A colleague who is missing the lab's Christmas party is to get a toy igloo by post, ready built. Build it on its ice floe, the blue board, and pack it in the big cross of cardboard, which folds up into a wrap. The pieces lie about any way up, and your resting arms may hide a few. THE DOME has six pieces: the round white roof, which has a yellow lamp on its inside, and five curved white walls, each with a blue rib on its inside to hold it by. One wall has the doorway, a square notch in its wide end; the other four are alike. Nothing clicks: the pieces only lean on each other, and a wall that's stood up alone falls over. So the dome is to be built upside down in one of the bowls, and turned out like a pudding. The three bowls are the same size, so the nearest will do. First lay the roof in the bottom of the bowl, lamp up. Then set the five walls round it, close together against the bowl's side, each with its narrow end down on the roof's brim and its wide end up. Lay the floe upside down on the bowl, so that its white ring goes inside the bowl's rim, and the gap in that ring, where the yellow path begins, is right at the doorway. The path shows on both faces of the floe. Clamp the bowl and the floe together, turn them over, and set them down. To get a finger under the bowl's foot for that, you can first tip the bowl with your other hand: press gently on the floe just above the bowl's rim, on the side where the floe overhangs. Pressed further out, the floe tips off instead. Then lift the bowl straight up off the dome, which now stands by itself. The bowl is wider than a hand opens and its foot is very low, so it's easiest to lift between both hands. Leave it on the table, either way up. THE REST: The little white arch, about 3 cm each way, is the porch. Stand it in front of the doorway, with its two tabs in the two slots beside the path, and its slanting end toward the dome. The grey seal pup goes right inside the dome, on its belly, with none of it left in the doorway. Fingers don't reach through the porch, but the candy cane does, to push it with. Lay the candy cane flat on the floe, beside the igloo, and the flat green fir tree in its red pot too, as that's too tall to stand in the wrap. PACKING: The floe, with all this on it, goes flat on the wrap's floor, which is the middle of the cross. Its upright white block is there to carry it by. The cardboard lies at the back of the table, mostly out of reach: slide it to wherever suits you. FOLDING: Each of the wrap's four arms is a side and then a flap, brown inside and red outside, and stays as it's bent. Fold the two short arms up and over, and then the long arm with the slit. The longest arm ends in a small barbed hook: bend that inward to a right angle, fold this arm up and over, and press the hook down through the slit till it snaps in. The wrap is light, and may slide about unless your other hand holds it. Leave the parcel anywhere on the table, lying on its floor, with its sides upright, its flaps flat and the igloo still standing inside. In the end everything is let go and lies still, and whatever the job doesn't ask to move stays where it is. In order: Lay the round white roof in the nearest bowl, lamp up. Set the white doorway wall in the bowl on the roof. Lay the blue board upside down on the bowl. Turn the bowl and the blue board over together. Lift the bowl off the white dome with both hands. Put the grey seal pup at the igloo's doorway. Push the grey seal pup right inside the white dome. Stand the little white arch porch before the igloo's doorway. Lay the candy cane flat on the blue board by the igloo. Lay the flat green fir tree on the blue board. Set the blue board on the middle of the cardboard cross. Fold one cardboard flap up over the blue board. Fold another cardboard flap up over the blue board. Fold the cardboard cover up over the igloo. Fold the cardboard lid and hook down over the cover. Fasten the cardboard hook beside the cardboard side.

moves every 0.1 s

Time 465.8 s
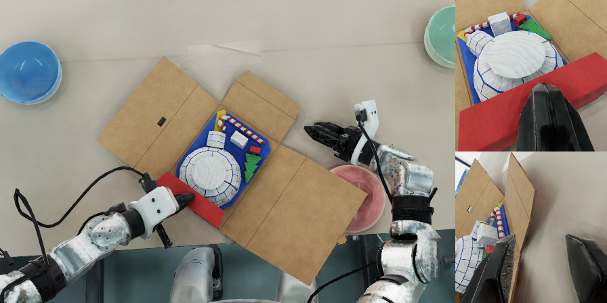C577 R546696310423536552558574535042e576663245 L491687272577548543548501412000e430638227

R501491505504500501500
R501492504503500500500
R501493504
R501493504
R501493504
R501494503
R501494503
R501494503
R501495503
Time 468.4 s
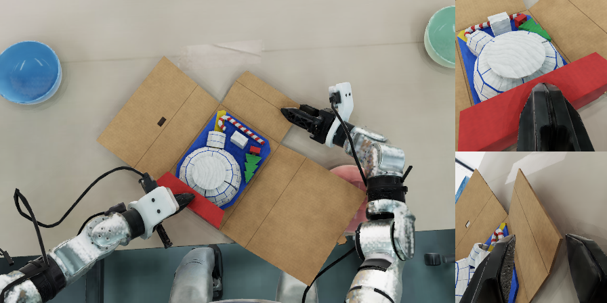C577 R535695319423535553559572538042e568663252 L491687272577548543548501412000e430638227

R494488497508496493500
R494485494511495491500
R493481494512494491500
R491479493513493491500
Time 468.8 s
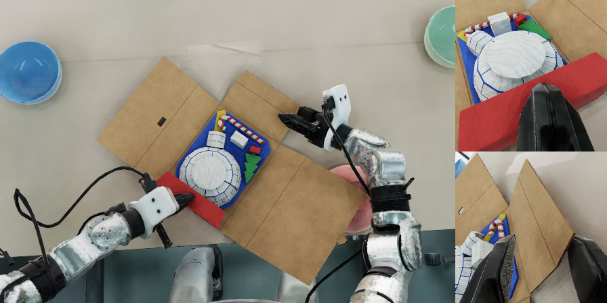C577 R533693316425540552565559548042e572665248 L491687272577548543548501412000e430638227

R489478492515492490500
R488480490516492489500
R488481488516491488500
R487483487516491488500
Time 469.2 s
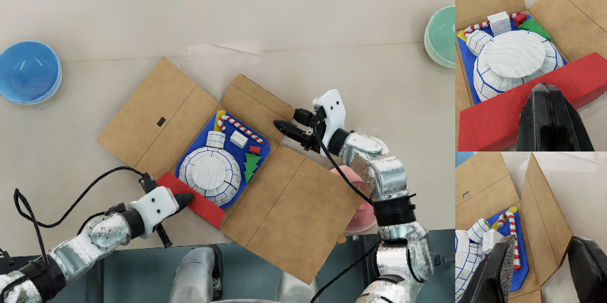C577 R530689311425542552566541562042e575665244 L491688272577548543548501412000e430638227

R487484486516491488500
R487486486516491488500
R486488486516490487500
R486490486516491488500
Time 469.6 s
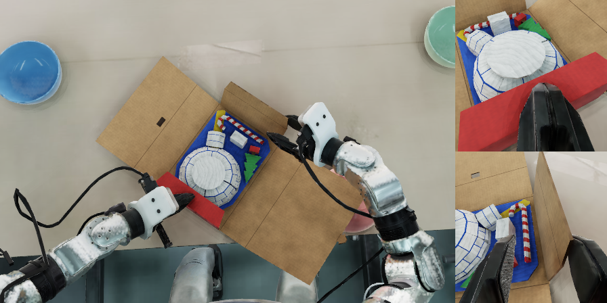C577 R527686306426545551564520575042e578664241 L491688272576548543548501412000e430638227

R486492486515491488500
R487493489512492491500
R487494491509493493500
R490496494505496495500
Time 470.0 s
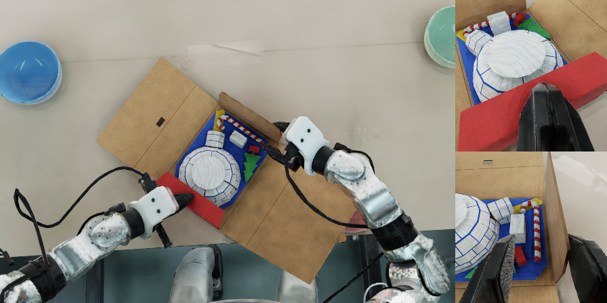C577 R523685302427547551558503581042e579664240 L491688272576548543548501413000e430638227

R492497496502498497500
R492498496
R491498496499498499500
R489499495
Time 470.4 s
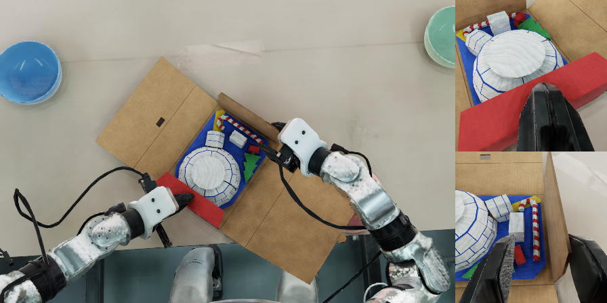C577 R522685302430550552559499580042e579663240 L491688272576549543548501413000e430638227

R489500494498498500500
R489500493498498500500
R489501492497497500500
R489503491497497501500
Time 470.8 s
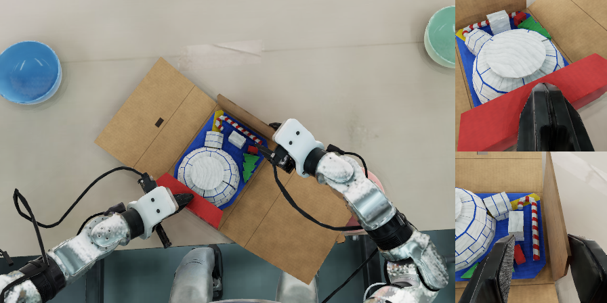C577 R521686301432552552560497580043e578663241 L491688272576549543549501413000e430638227

R489504490497496502500
R491505491497497501500 L501498501
R492508492496498501500 L501498501
R493509492496498501500 L501498501
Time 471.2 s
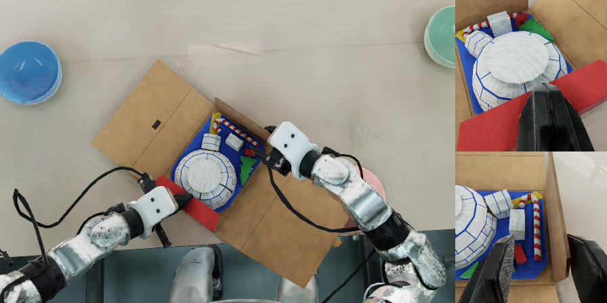C577 R519687300432553551559498581043e578664241 L490688272576550543549501413000e430638227

R494510493496498500500 L502498501
R497507495 L502498501
R498505496 L502497500
R498502497 L502497500
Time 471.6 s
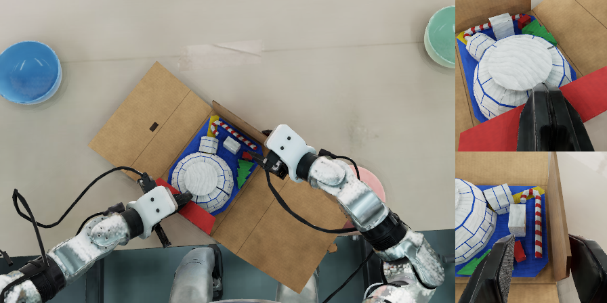C577 R518689299432554549558500582043e577664241 L490689272575550543549501413000e430638227

R499502498 L503497500
R499502498 L503497500
R498501498 L503497500
R499501498 L503497500
R499501498 L503497500
R499501498 L503497500
R499500498 L503497500
R499501498 L502497500
L502497500
L502497500
L502497500
L502497500
L502497500
L502497500
L501498501
L501498501
L501498501
L501498501
L501498501
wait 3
R503497504 L498494497
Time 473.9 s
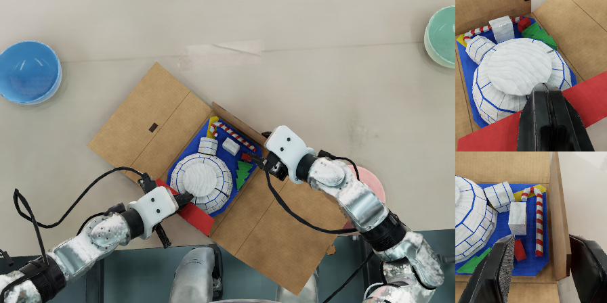C577 R518690298431555547557501582043e578665241 L490688272576549543549501413000e430637226

R506495508501500501500 L496488494
R509492511503501503500 L491489485
R511488514506502504500 L488493477501502498500
R512485513507502505500 L486500470500503497500
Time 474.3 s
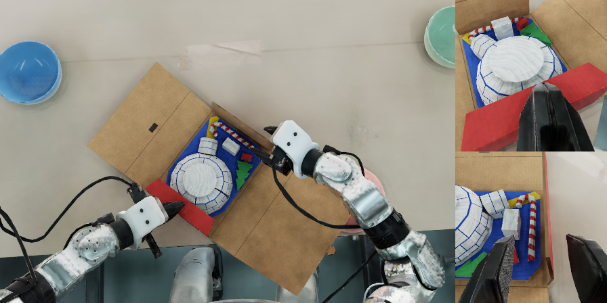C577 R520687301428550548557503582043e578664241 L486685267576548544549502413000e430633221

R513486512506502505500 L486503467500504497500
R510490509505502503500 L494510472501505496500
R506495506503502501500 L499517476502506496500
R504498503 L504522483502506496500
